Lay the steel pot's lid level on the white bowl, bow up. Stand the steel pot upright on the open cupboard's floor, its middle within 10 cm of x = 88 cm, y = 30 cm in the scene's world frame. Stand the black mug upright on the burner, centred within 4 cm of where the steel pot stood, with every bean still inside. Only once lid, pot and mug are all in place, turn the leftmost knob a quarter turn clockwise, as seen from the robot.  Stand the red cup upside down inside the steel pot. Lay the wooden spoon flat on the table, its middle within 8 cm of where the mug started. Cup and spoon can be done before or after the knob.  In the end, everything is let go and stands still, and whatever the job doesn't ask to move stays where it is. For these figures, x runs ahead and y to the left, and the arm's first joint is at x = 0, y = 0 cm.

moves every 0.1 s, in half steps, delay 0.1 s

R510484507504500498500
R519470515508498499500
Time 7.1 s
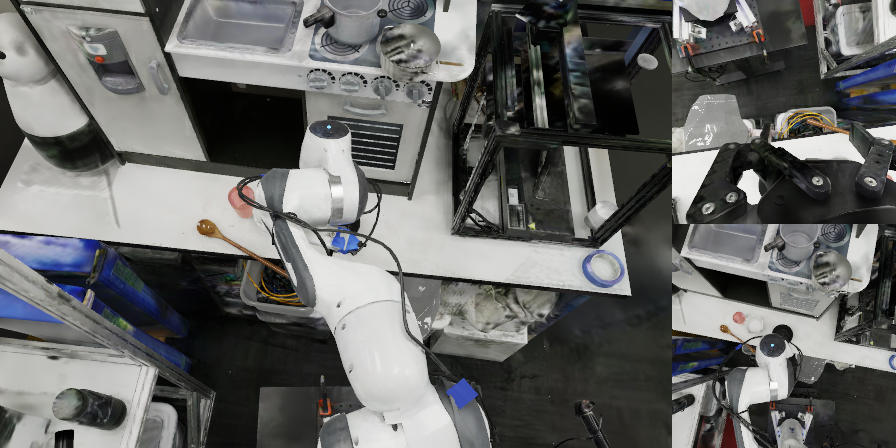C562 R488752363487597477403493524087e523672262

R538440529516498495500
R557414542525496494500
R576386554533496492500
R588368561537494491500
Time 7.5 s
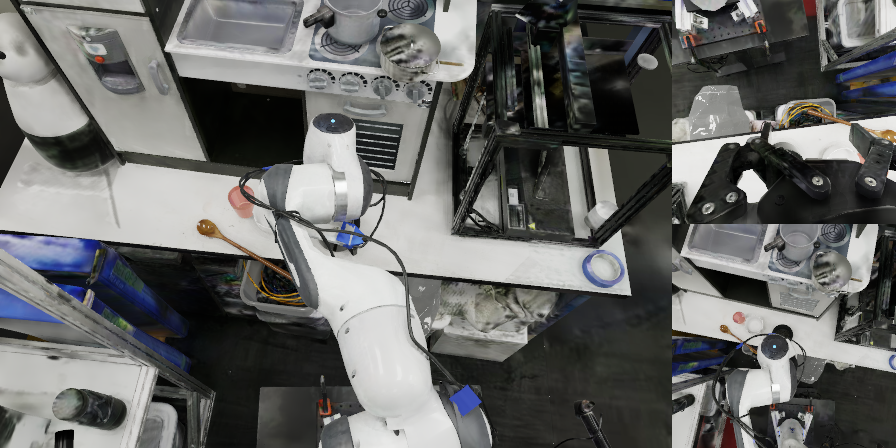C562 R493744369488598486403492523087e524672260

R596356565539494491500
R597354567539494489500
R597354567539494489500
R597356569539494489500
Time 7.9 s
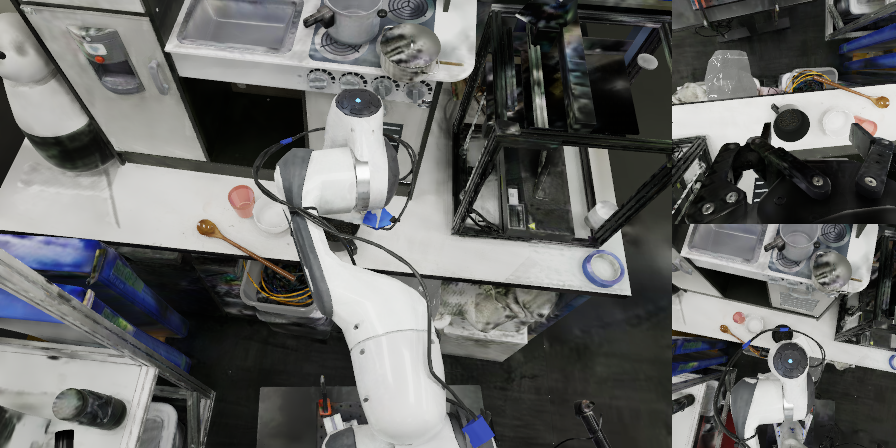C562 R506723378492600505402491520087e525672256

R595356573539494487500
R595356575539492487500
R595356577539492487500
R594358581539492487500
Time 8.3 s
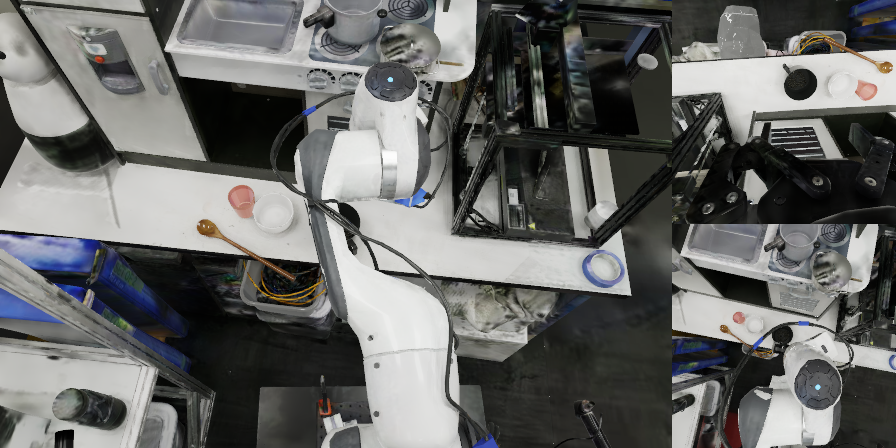C562 R519703387496597525402492516087e526672256

R591364595541494487493
R588370609541494487493
R581384630541494485483
R574394646541494485489
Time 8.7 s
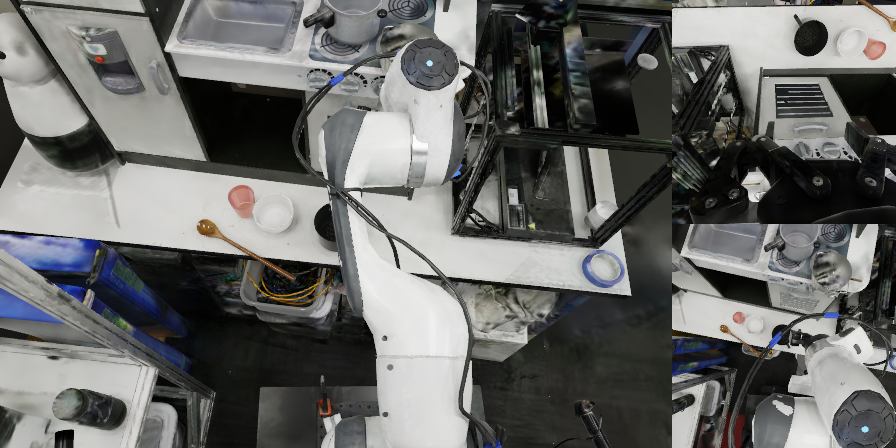C562 R531684400499589545401493512078e527672260

R560414665541494485474
R549430676539494485484
R536450671535494487471
R526464662531496486481
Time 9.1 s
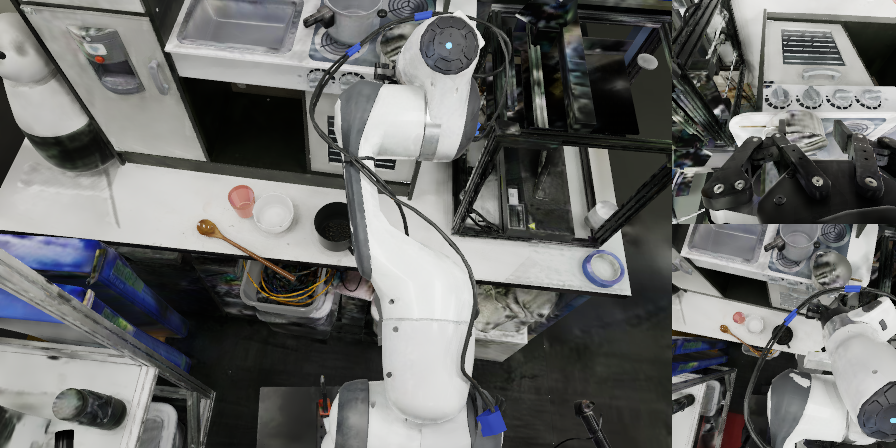C562 R537674422502578563400496509052e528673271

R519472632525496490479
R517474603519498489486
R513474565513498491495
R511474537509498493500
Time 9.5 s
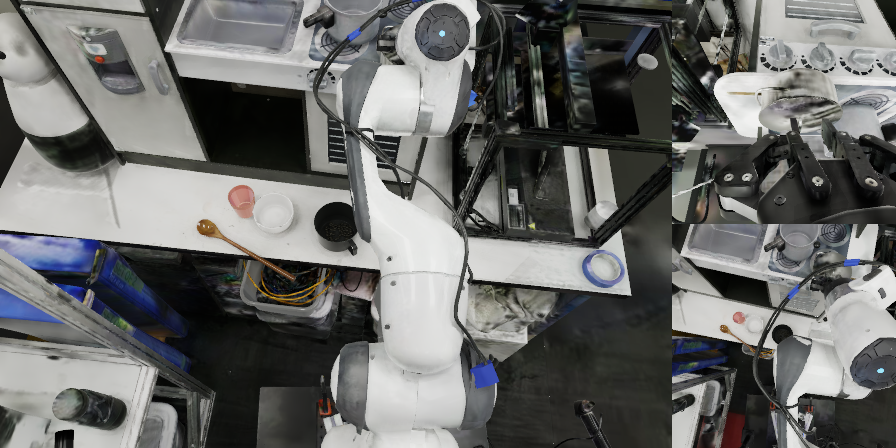C562 R539673439503572570400498507031e528674282

R511476519506498494500
R511478511504498494500
R509482509504500494500
R509484509502500494500
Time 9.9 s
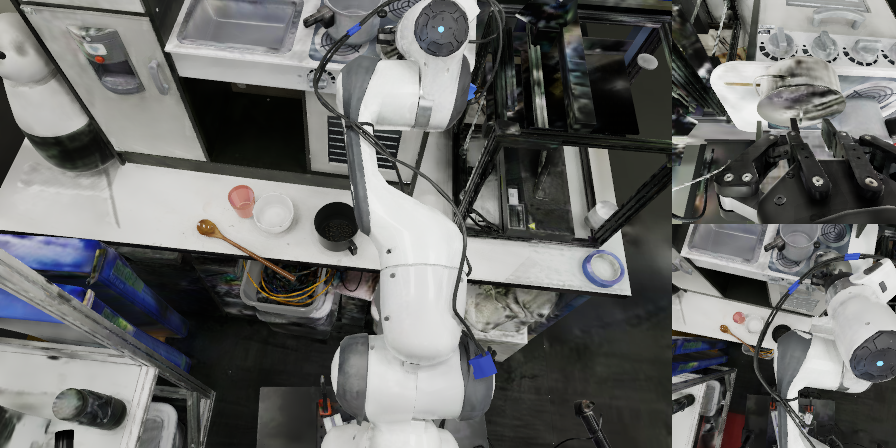C562 R539671440504570571400498507031e528675284

R509488509
R507494509
R506498504
hold
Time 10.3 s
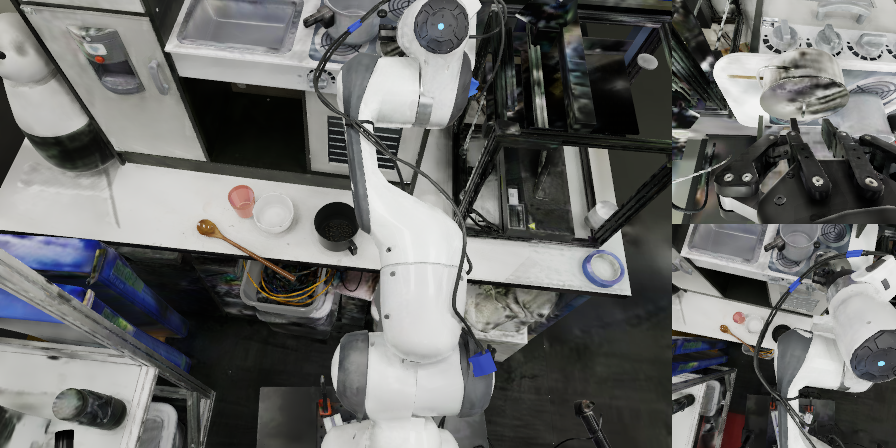C562 R540670441505570572400500507031e528675285

hold
hold
R498500496
R498502496
R498502496
R498502496
R498502496
R498502496
R498502496
R498502496
R498502496
R498502496
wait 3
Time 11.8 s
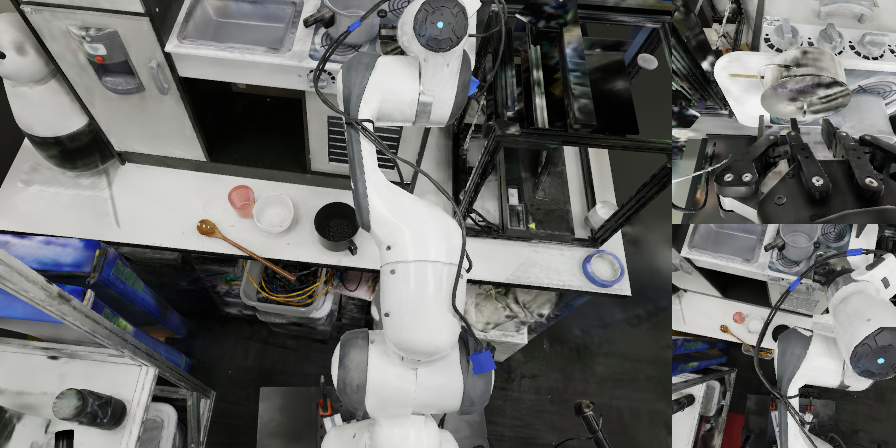C562 R540670441505570571400500507031e528676286

R501506508
R503512518
R504520528
R505528540
R503528538
R502526532
R502512526506500500500
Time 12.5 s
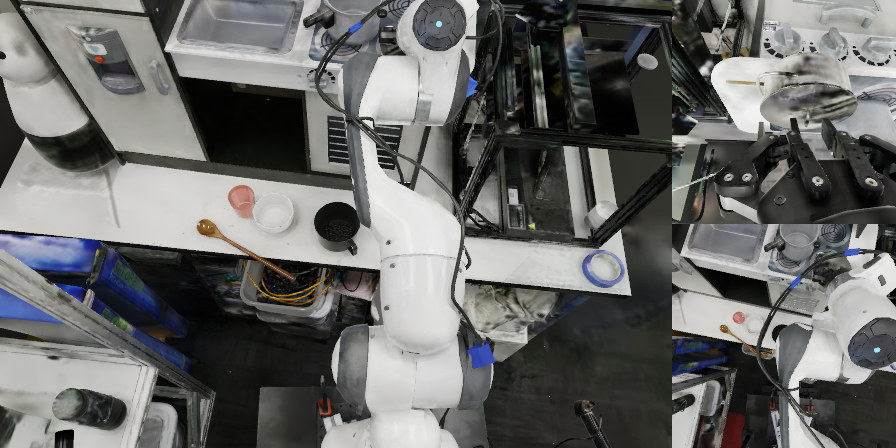C562 R540675444505572569400501507031e528676288

R501502520508500501500
R501498516508500501500
R499498516506500500500
R499500514506498500468
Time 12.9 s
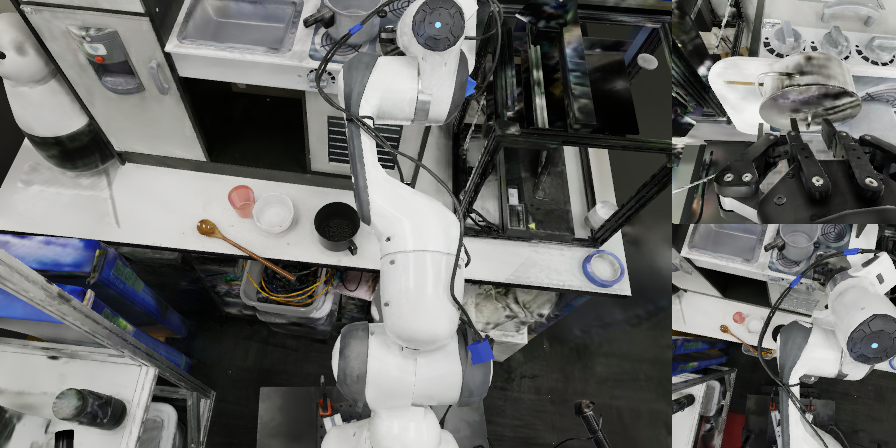C562 R540675445506571570400501507031e528676289

R499500514506498500468
R499502512504500500471
R499502508502500500481
R500502504502500502491
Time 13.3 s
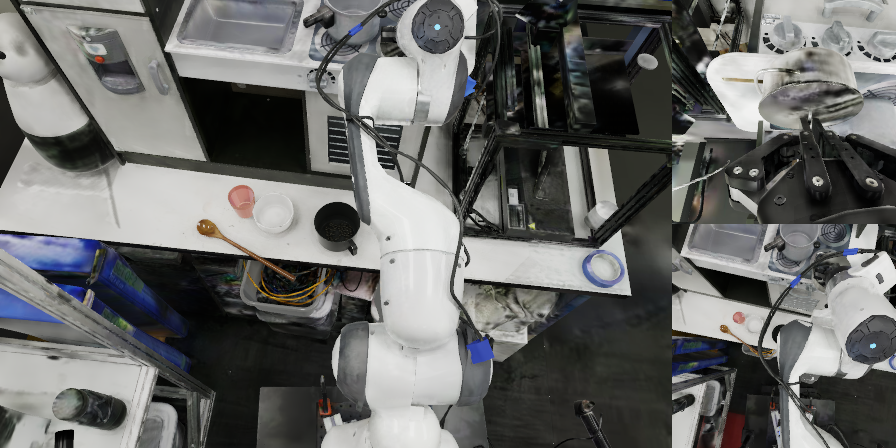C562 R540675446506570571400501507004e528676289

R500502502500500502495
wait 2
R498486500
R498472500
R498456500
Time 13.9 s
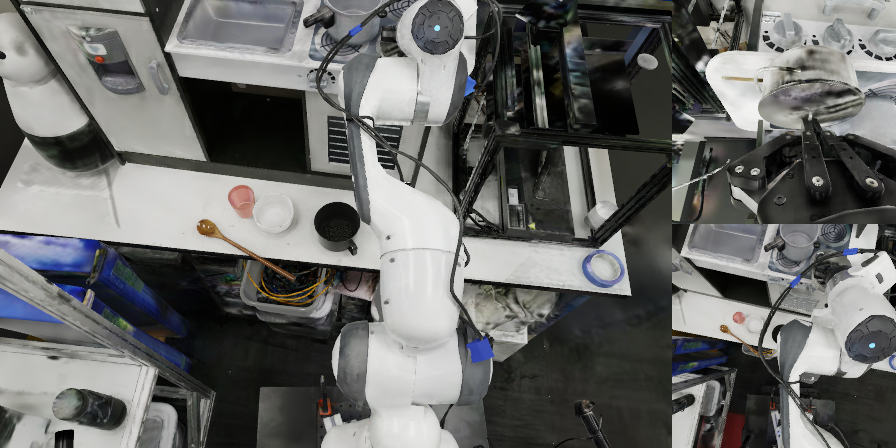C562 R541675446506569572400501507004e528677289

R498444500
R498454500
R496470502
R496484504
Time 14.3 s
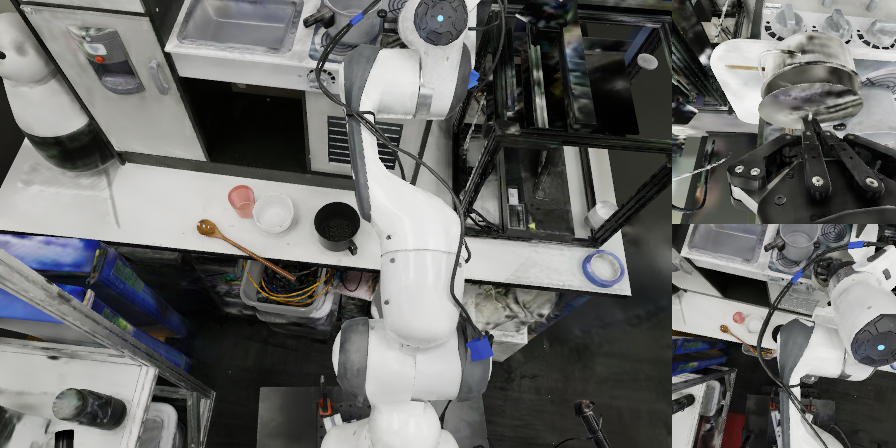C562 R541669446506569572400501508004e529677291

R496490504
R496492500
R496490498
R496490498
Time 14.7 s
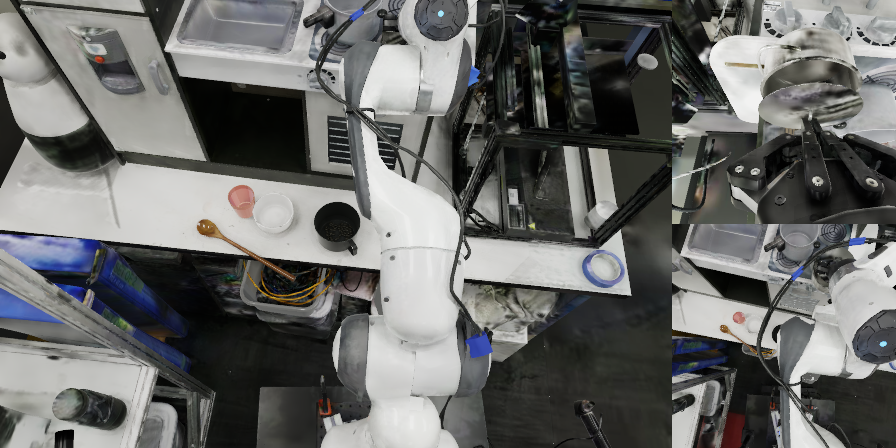C562 R541669447506569572400500507004e529678292

R498490498
R498494500
R500498500
hold
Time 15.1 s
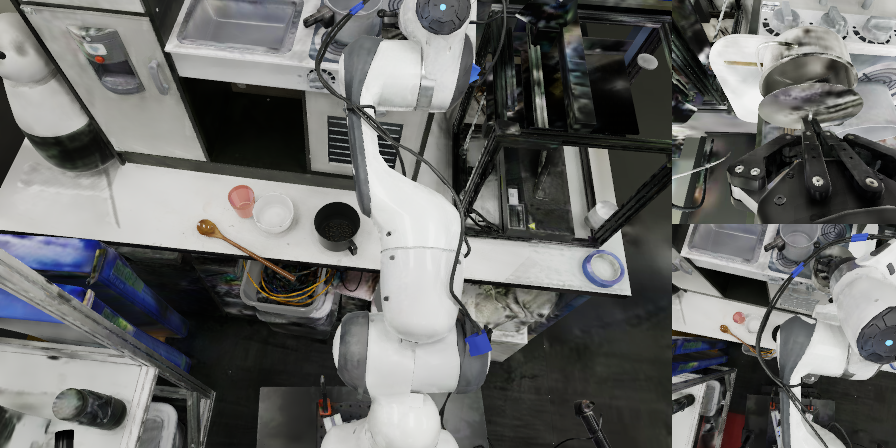C562 R540668446505570571400500507004e529678293

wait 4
R489500485502496500496
R476500474502492500496
R448500444500484498496
R424502414500478498496
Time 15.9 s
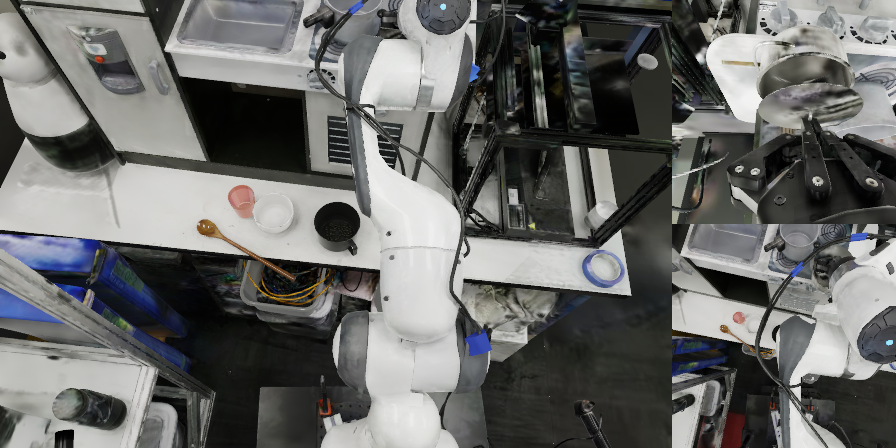C562 R538667445503570571400499505004e528677290

R400502384502472498496
R384504361502470498496
R374522353502464498496
R372540352502462498496
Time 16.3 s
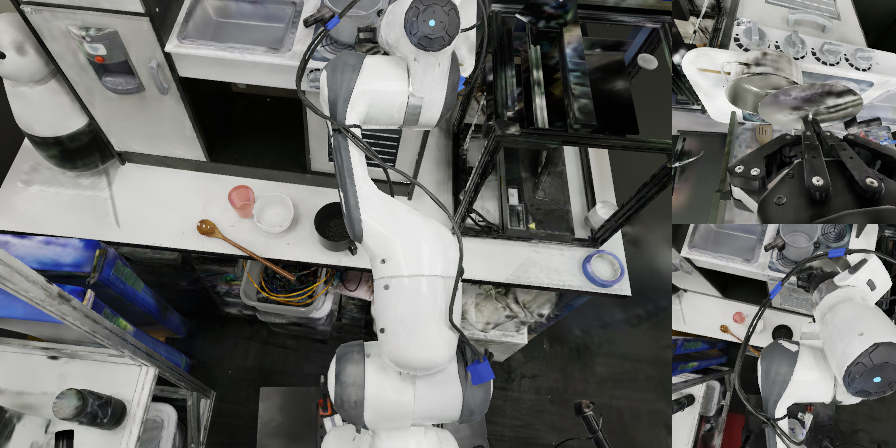C562 R522665431492570570401499490004e527674278

R381582375504458498496
R389614398504454498496
R406650435504454498496
R423672462504456498496
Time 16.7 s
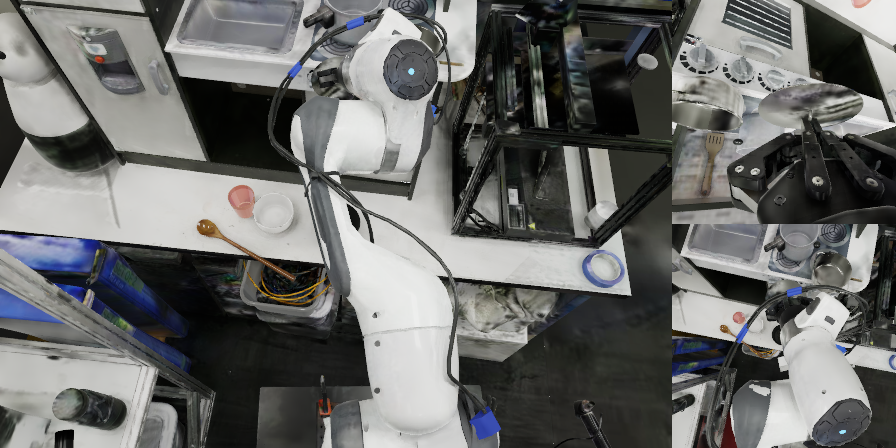C562 R502676416475571566406499466004e526672263

R439680484506458498496
R446682496506458500496
R450678500506458500496
R450674504506458500496
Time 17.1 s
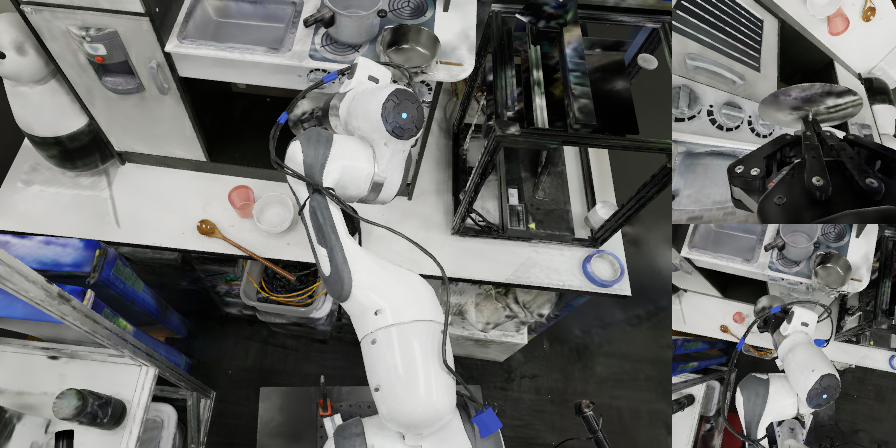C562 R491702416460571558416498445004e527672261

R447672508506460498496
R445672512506460498496
R445672514506460498496
R445670516506460496496
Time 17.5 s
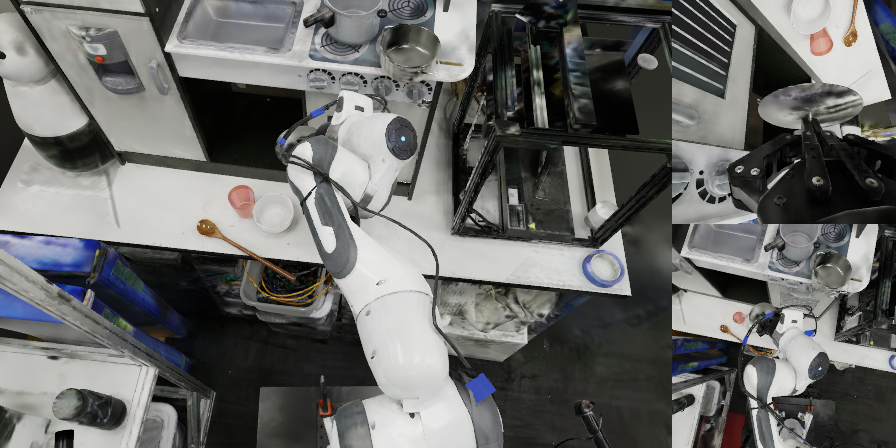C562 R481727417447570548431497427004e527673269

R449670518506462496496
R448672520506462496496
R449670518504462496496
R449666516502462496496
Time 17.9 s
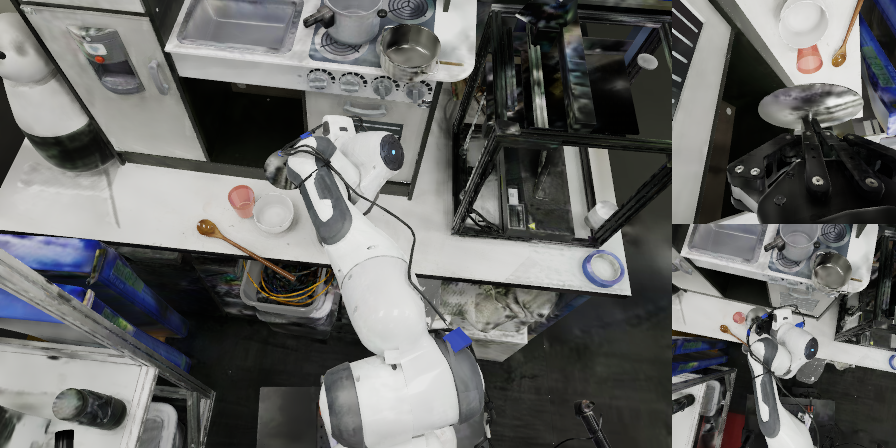C562 R473752419438569537447498415004e523675282

R453654517502468496496
R455644519502474498496
R459632517502482498496
R461624513502488498496
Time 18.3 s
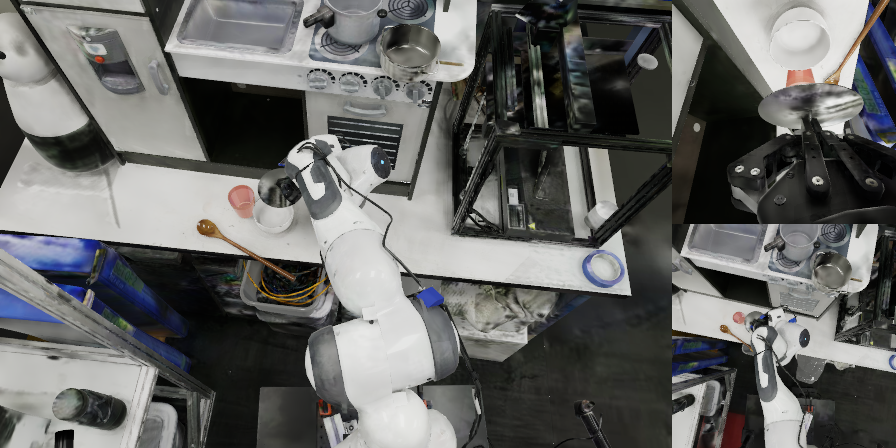C562 R465774421433569528460499408004e518680295

R469600510502492498496
R479582511
R491550509
R501526508504502496496
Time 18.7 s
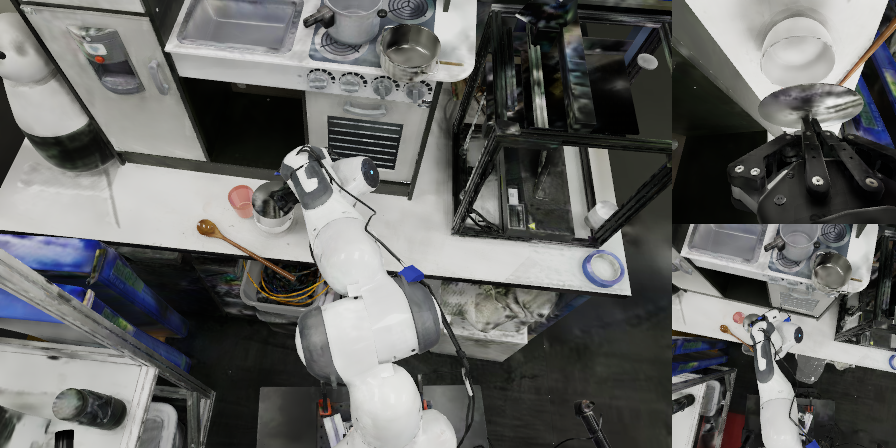C562 R460788421431569524465497406004e514684303

R506510506504504494496
R508504505504504494496
R508504501504504494496
R510506499502504494496
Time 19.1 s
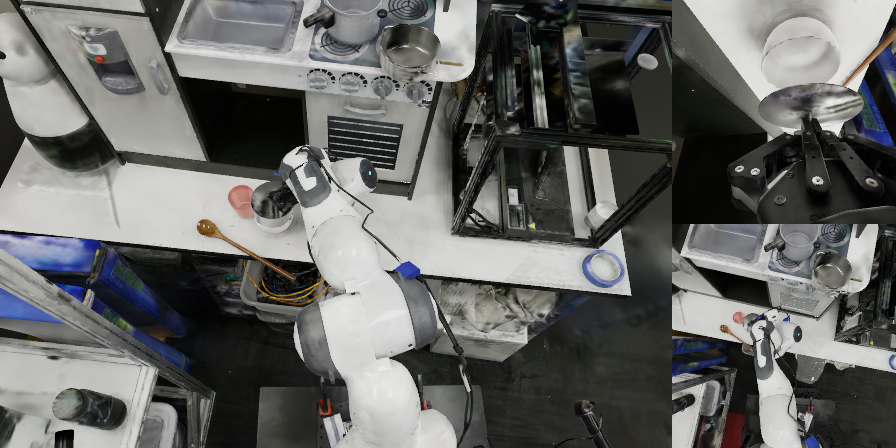C562 R460788423432569525464498407004e514685305

R508508497
R507506492
R505506490
R503504490
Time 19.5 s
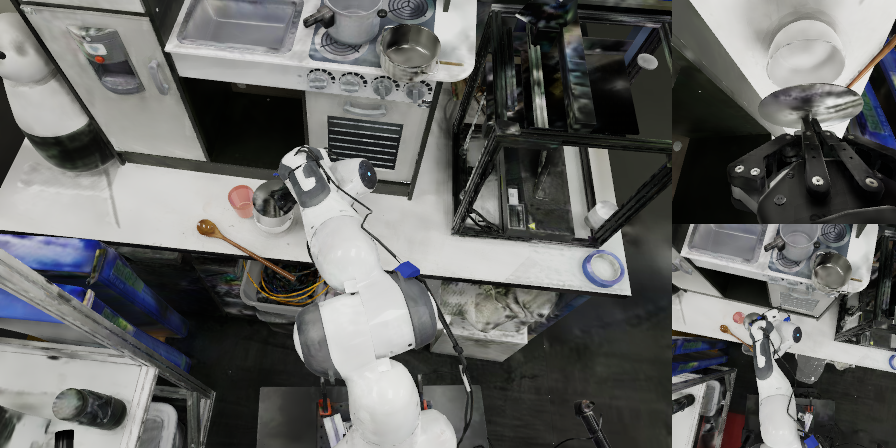C562 R461789423433569526463500407004e514685305

R501502492
R500498494
R502496496
R502494496
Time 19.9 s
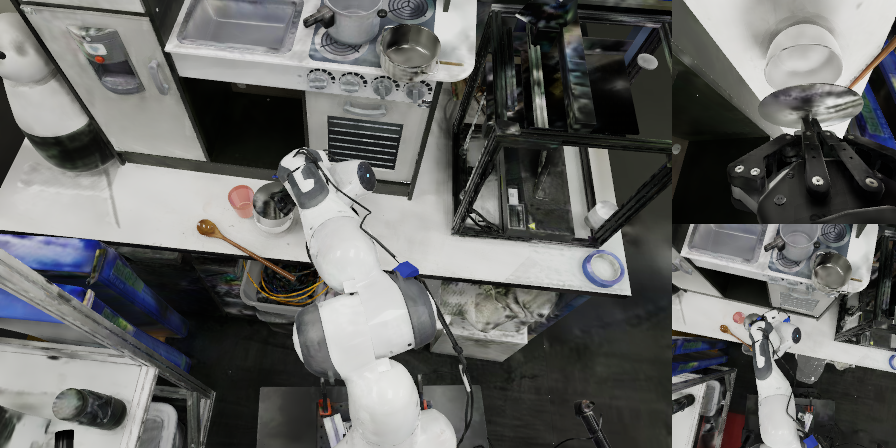C562 R461790422434570526463500407004e513685304

R502494498
R502496498
hold
hold
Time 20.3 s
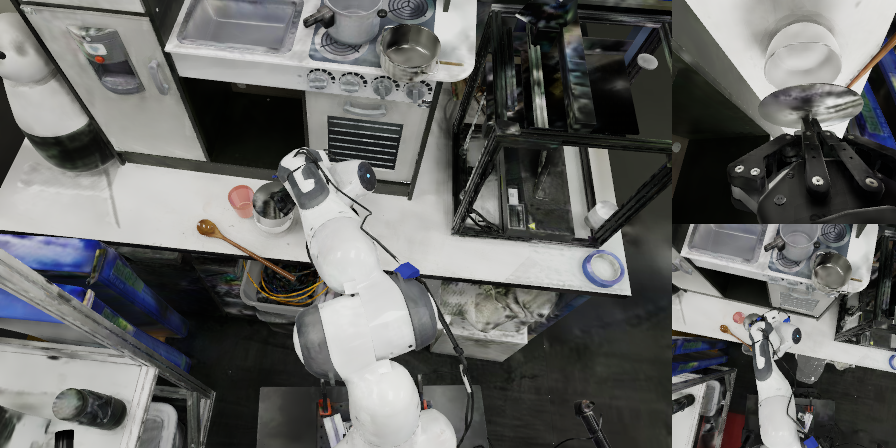C562 R461789422433570527463500407004e514685304

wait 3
R504514504
R506526506
R505540508
R505550510
R501556512
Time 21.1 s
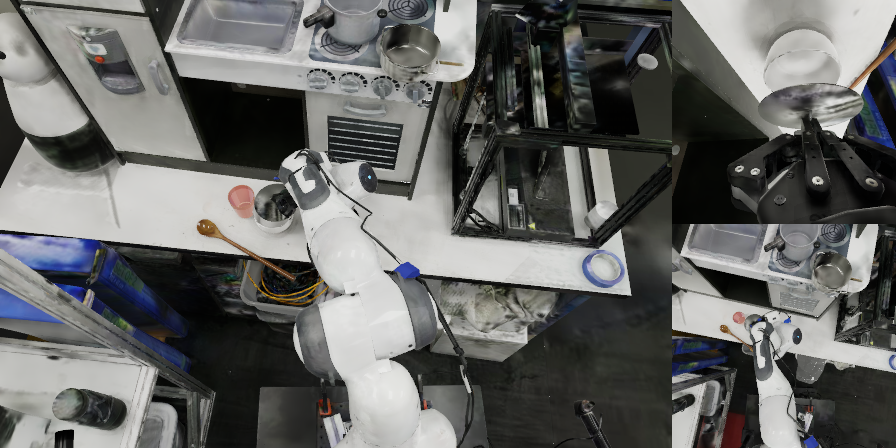C562 R462792421434571526464500407004e513685305

R499558514
R493552518
R489546519
R480538521
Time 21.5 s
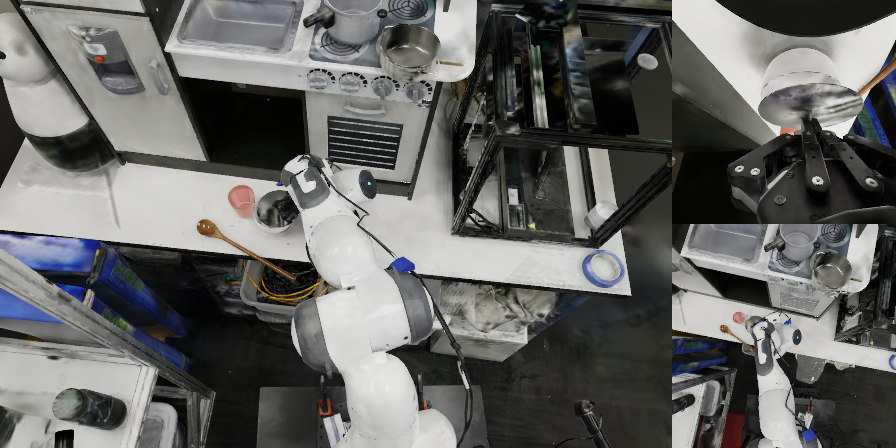C562 R462800421434571525464500407004e512687308

R472534522
R470532526
R472530526
R478528526
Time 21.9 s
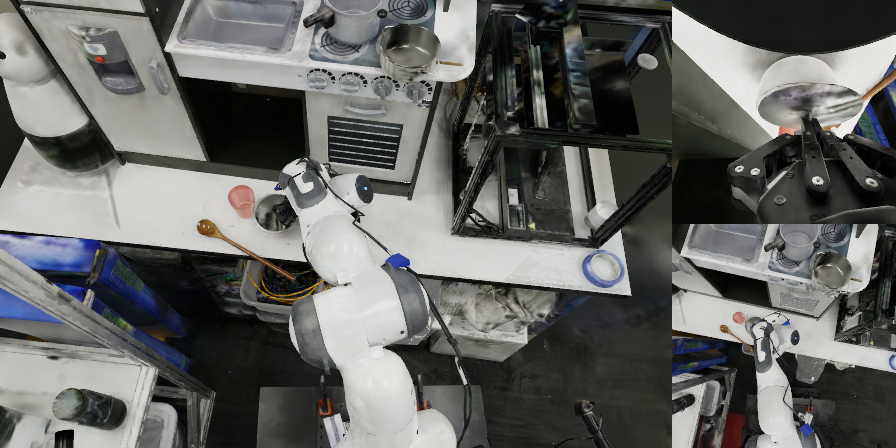C562 R460804420434571525464499407004e511689310

R482526527
R486518527
R488512525
R488508525
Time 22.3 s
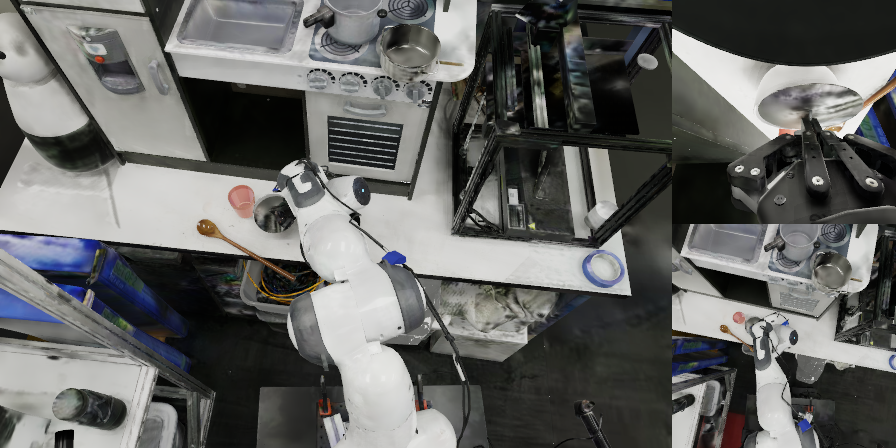C562 R459806421434571525464500407004e510690311

R488506523
R488506523
R488506523
R491508519
